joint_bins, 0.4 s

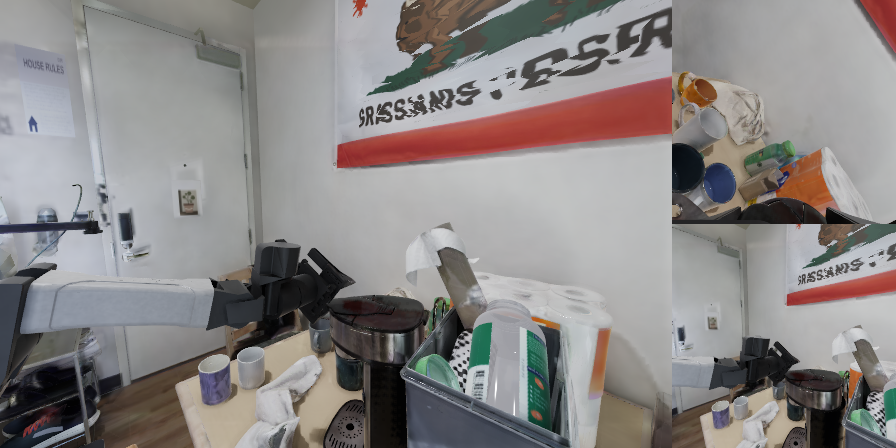R joints -8 119 105 6 -31 -58, 636 -30 331, 91 39 -12, 32 -50 81, 73. Camera 276 -463 562, 62 77 -13, 78 -63 -1

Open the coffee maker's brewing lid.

128 126 139 123 128 140 251
